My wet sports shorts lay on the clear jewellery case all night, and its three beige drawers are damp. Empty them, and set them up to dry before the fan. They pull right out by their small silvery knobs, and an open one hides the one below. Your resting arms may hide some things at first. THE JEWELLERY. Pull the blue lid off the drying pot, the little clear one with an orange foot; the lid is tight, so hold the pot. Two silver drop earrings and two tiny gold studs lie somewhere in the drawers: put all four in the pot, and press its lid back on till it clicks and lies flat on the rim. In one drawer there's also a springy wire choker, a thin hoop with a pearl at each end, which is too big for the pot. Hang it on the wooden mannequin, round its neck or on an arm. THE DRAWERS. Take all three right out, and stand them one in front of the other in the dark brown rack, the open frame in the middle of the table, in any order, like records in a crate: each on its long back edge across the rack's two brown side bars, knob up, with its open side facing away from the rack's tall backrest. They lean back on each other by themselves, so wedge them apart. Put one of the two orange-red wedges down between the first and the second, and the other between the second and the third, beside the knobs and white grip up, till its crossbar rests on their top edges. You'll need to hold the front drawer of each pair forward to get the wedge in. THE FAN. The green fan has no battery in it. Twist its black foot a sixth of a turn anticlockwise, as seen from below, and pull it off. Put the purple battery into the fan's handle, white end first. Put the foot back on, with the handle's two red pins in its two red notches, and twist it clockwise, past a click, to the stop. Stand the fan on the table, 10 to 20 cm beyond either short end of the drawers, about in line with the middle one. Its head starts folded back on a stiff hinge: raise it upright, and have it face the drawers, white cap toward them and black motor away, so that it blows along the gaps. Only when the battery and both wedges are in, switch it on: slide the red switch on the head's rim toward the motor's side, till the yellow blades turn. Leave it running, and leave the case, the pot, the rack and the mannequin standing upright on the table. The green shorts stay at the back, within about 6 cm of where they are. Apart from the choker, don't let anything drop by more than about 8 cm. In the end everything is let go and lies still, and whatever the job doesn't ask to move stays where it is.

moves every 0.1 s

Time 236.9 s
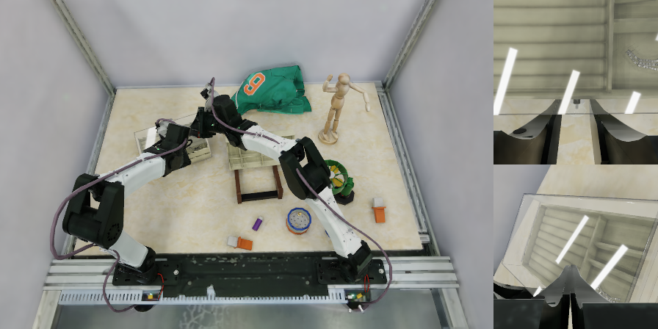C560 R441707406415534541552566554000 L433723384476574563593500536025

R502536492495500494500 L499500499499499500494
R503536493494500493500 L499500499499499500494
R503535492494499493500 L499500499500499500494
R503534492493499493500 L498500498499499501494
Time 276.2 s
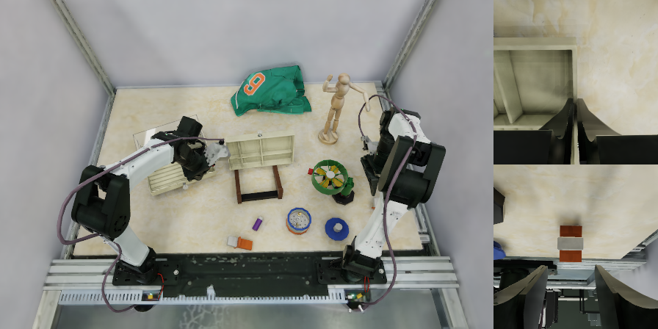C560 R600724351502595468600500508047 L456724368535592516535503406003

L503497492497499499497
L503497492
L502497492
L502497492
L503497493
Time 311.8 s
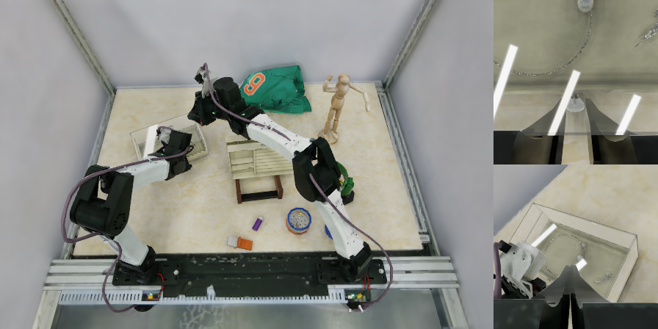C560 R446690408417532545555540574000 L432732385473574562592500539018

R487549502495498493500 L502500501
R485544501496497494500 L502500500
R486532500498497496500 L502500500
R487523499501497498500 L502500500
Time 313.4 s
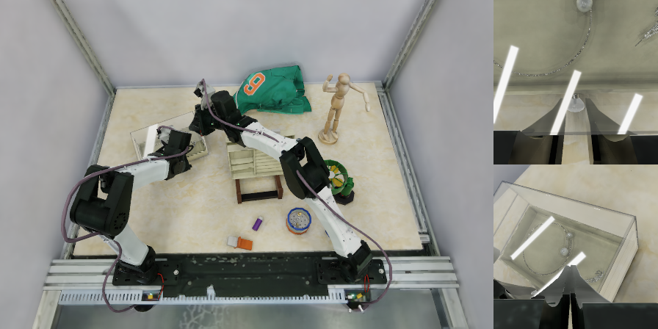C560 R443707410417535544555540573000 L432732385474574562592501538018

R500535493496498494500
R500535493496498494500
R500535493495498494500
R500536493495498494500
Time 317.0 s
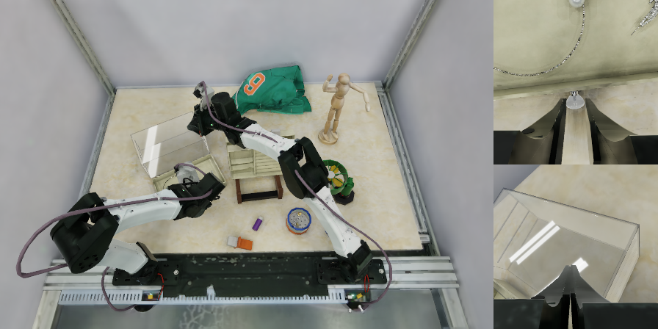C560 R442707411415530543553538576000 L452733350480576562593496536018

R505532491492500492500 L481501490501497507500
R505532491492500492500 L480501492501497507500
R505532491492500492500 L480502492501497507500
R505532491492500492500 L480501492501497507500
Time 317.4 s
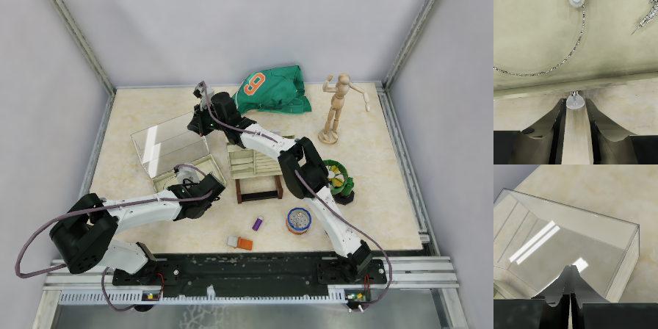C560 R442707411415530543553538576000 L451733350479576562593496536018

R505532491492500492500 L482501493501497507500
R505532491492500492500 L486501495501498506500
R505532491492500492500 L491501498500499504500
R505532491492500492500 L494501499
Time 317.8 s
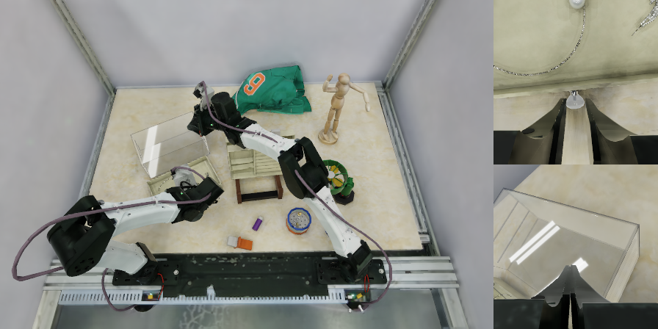C560 R442707411415530543553538576000 L448733349475574562592499538018

R505532491492500492500 L497501499
R505532491492500492500 L498501499
R505532491492500492500
R505532491492500492500
R505532491492500492500
R505532491492500492500
R506520491493501493490 L497501494500499500490
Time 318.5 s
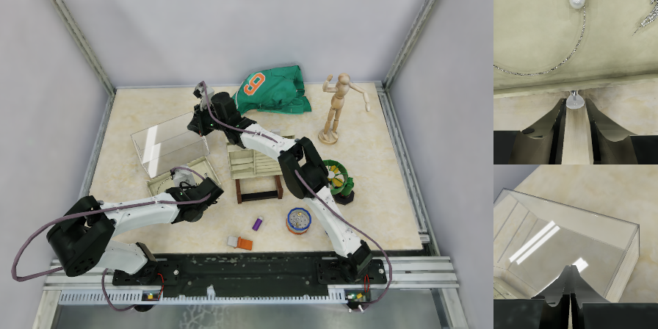C560 R442707411415530543553538576000 L447733348474574562592500538018

R507508490493501495500 L493501488500497500490
R509494489494501496500 L489501484500493500490
R511479489495502497500 L486501482500490499490
R512474489495502497500 L487501485500490499490
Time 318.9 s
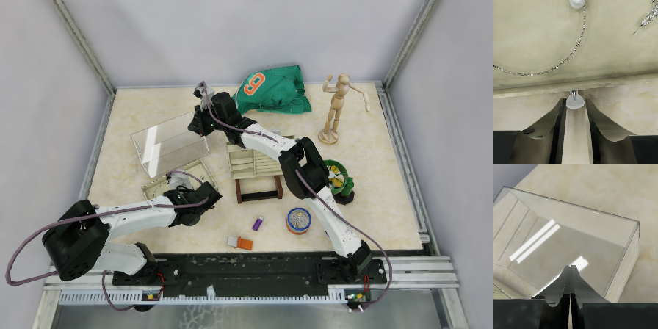C560 R442707410416532543553539575000 L444733345471574561590500543018

R512460490497502499500 L486501486501490499490
R510450492500502502500 L487501487501490499490
R509441494502503504500 L489501487501491499490
R507439497504503505500 L492501490500493499490
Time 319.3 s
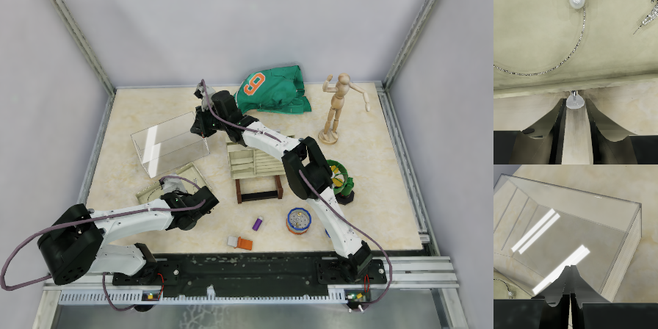C560 R445707407418539541555540573000 L441733341467574559587499549018

R505432499506503507500 L491501490500493500490
R504426501508502509500 L490502490500493500490
R502426502509502510500 L492501492500494500490
R501426503509502511500 L495501494500496500490
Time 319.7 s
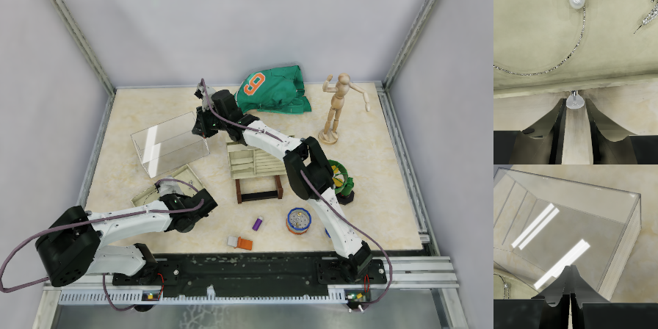C560 R446707406419542540557541572000 L439733339465574557585499553018

R500426504510502511500 L497501496
R500426504510502511500 L499501497
R500426504510502511500 L499501498
R500426504510502511500 L499501498
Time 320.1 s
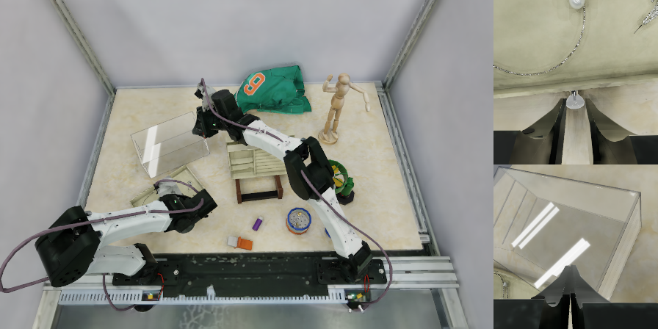C560 R446706406419542540557541572000 L438733339464574557584499554018

R499428505510502512500 L500501498
R499429505511502511500 L497501497500498500490
R499439505509502510500 L496501495500497500490
R499457504507501508500 L495502495500497500490
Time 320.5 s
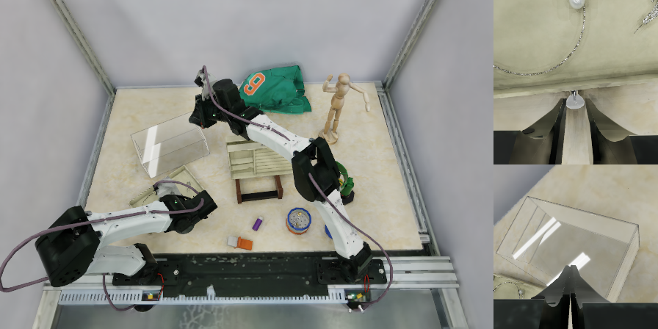C560 R446690407417533544555539574000 L438733338463574557583499556018

R499478503504501505500 L493502494500497500490
R499493503502500502500 L492502493499497500490
R499496502 L490502492498497500490
R499496502 L490502492498497501490
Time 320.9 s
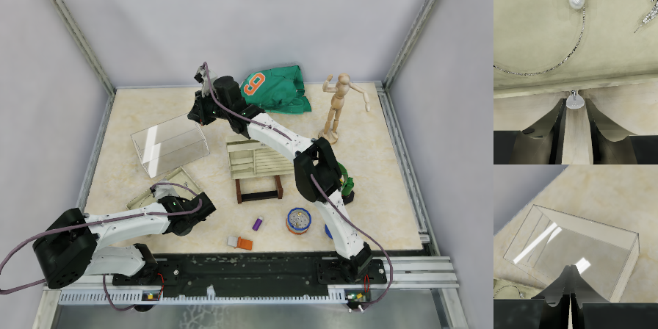C560 R446687407416531545554539574000 L436733337462573556582498558018

R499497502 L492502493498498501490
R499496503 L495502495
R499496502 L496502496
R499497502 L497502497
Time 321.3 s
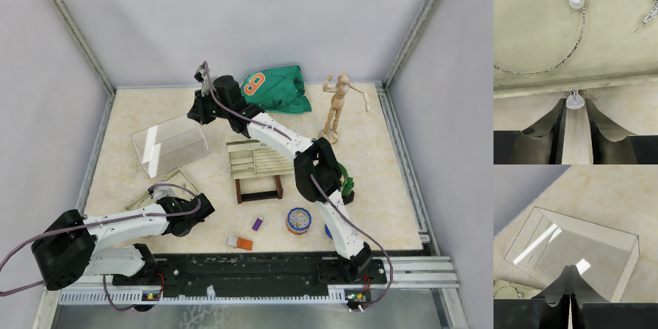C560 R446686407416530545554539575000 L435733336461573556581498559018

L497502497
L497502497
L497502497
R500502501 L498502497
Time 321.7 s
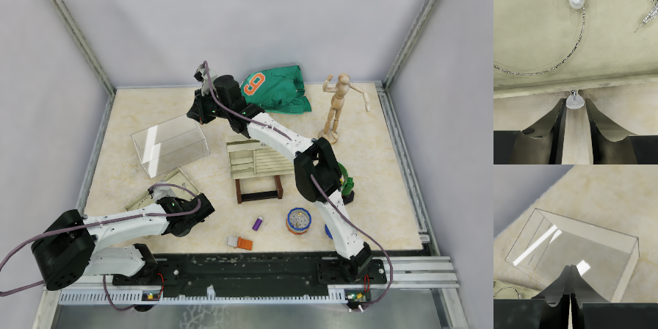C560 R446685407416529545554539575000 L435733336461573556581498559018

R500502501 L498502497
R500503501 L498502497
R500503501 L498502497
R500503501 L499502497
R500503501 L499502497
R500503501 L499502497
R500503501 L499502497
R500503501 L499502497
R500504500 L499502497
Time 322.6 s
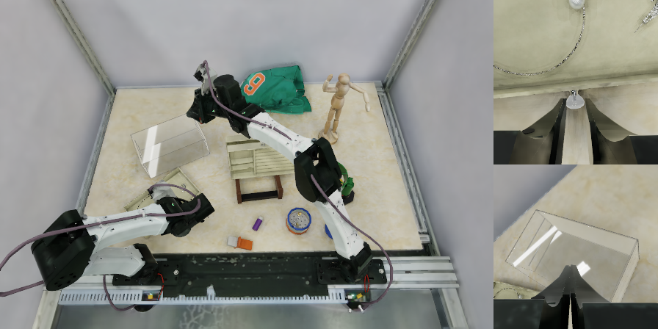C560 R446685407416529545553539575000 L435733336461573556581498559018

R500504500 L499502498
R500504500 L498502498
R500504500 L499502498
R500504500 L499502498
R500504500 L499502498
R500504500 L499502498
R500504500 L499502498
R500504500 L499502498
R500504500 L499502498
R500504500 L501502499498500501518
R500504500 L502502500498500500518
R500503500 L503501501499500500516
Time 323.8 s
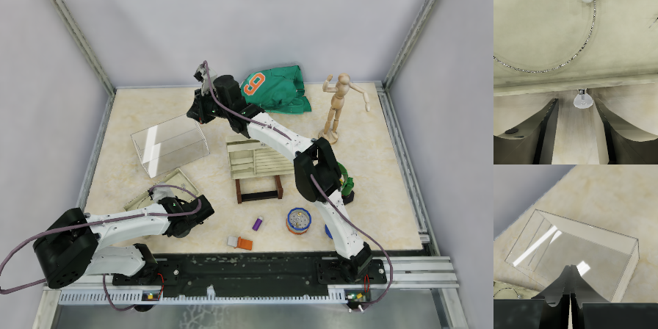C560 R446685407416529545554539575000 L433734334458574552581504559034

L508496508503500497500
L509496508503500497500
L509496508503500497500
L507486502502499498500
L505476496502498499500
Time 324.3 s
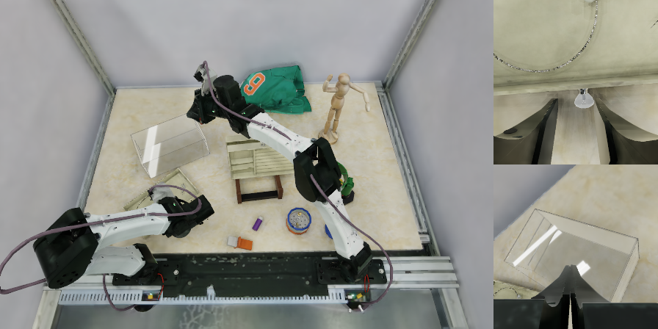C560 R446685407416529545554539575000 L432734332457575551580507559035

L508467495500498499500
L515459499502499496500
L510457503489500495500
L500459503476502496500
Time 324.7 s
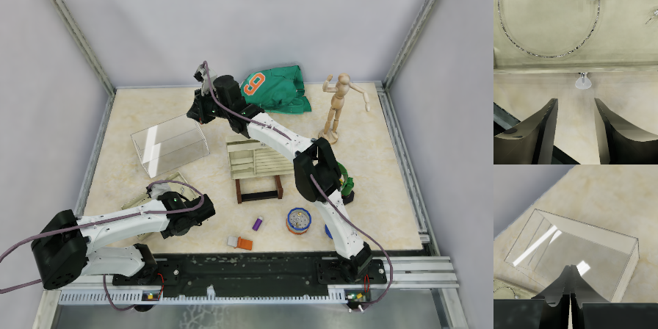C560 R446685407416529545554539575000 L432725329454578542580515559035

R498510485492499496514 L483459513467502494500
R496519471484498491507 L472461521464505493500
R492526453477499487508 L461466532470510489500
R486526436474500485500 L454471540478516486500
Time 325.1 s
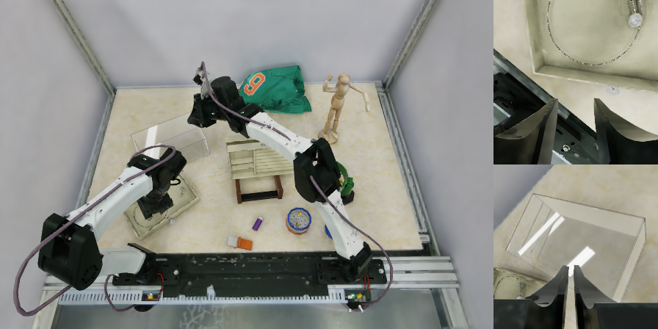C560 R446690402418540541557544570007 L419715333457590507575531558035

R483531429478505480507 L450475550497519482500
R486535429484510476505 L448477560513521480500
R489534441496518471509 L445478565525518482500
R493533454507523467506 L441476569531514485500
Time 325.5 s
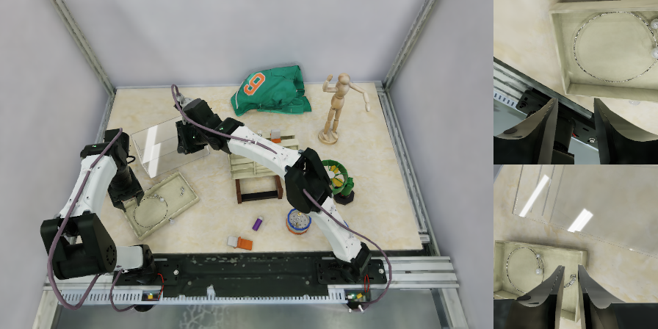C560 R438700381432562539570539560015 L402712339478598503583517553035

R490536458516523468500 L444475565530510492500
R488545455520522469500 L448476559526506499500
R487554448518516476500 L465480549521506503500
R483552444516511484500 L477481542519506505500
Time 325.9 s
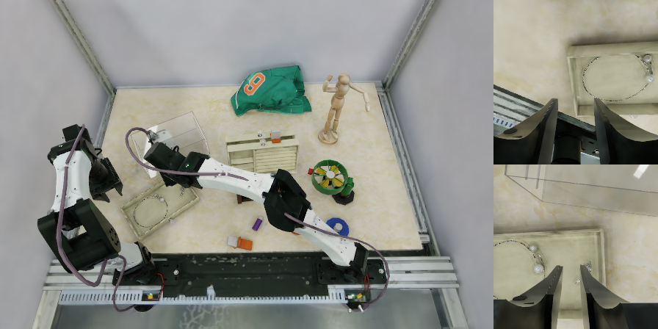C560 R429715363455570556583509555018 L391710346487598514584504554035

R490540453512507491500 L484481537517505506500
R494530465509504496500 L484482535516503507500
R499516485507504499500 L483481534516501507500
R502506498505505500500 L483481533516501508500
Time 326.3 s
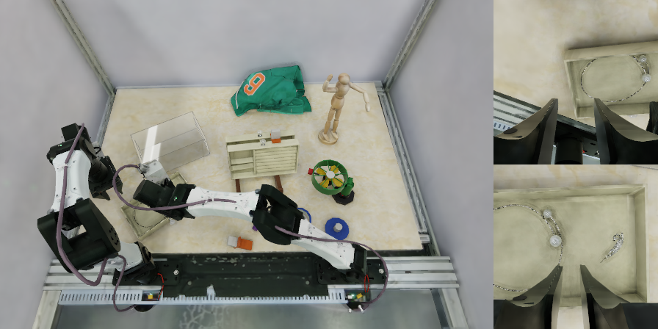C560 R427725350460569560583500556018 L390709348488598517586502551035

R501498504504505501500 L484483531515500507500
R501498503503504501500 L487489523511500506500
R501499501503503501500 L491493516508500504500
R501499501503503500500 L494495510505500503500
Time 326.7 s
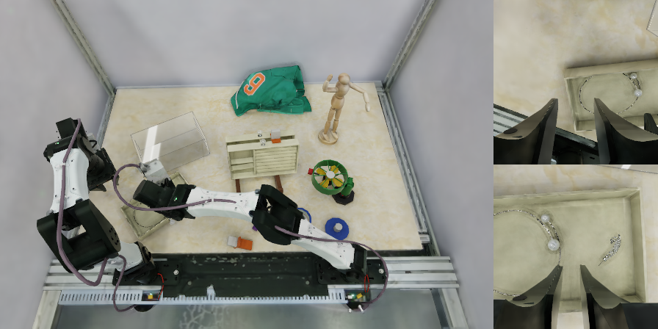C560 R427724351461567563584500554018 L387706354484595526586501551035

R501500500502502500500 L497497506503500502500
R502501498 L498498503
R501502497
R501502496
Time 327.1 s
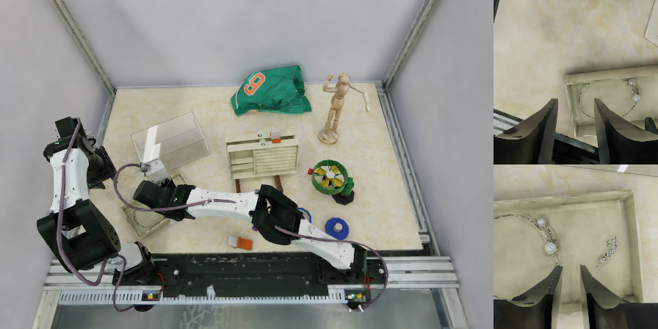C560 R427725352462566565585499552018 L386706355483594528586501551035

R500501496
R500500498
hold
hold
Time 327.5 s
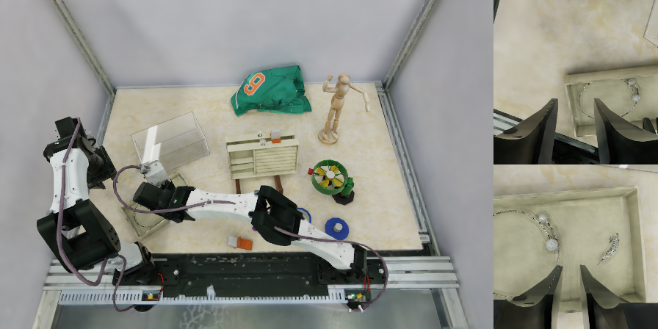C560 R427725351462566564585498552018 L387706355483594528586501551035

hold
R500498501
R500498501
R500498501
R500498500
R500498500
R500498500
R500498500
R500498500
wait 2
R499498501
R499498500
R495502499
R492507498
R488511497
R486515497
R488519496
R492520494
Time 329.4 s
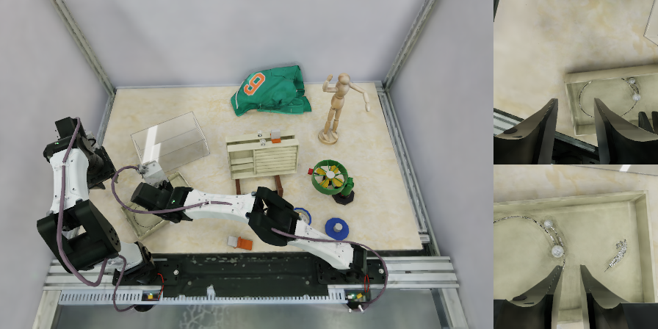C560 R425727352461566564585499552018 L387706355483594528586501551035

R493518494
R493513495
R493513496
R495514496
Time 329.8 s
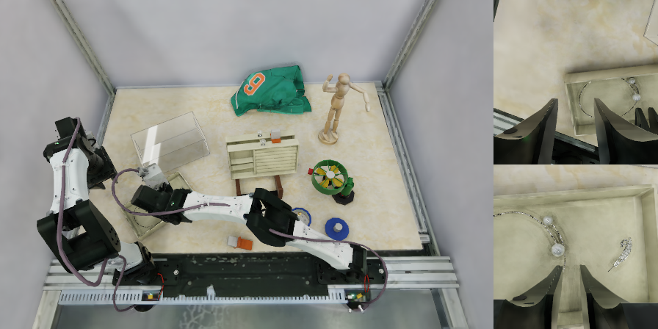C560 R424729351462567564585498553018 L387706355483594528586501551035

R495515496
R496516496
R498517495
R499517495
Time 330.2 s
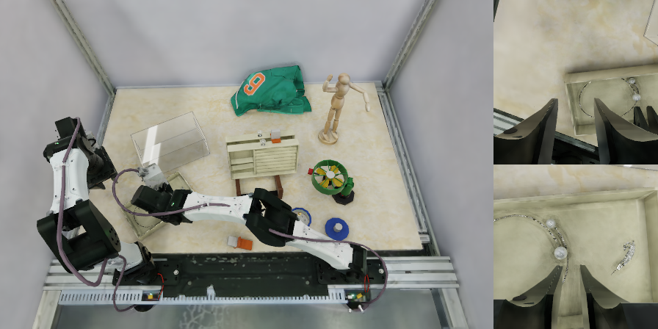C560 R423730351461566564585499553018 L387706355483594528586501551035

R499515495
R499515495
R499515495
R499514495
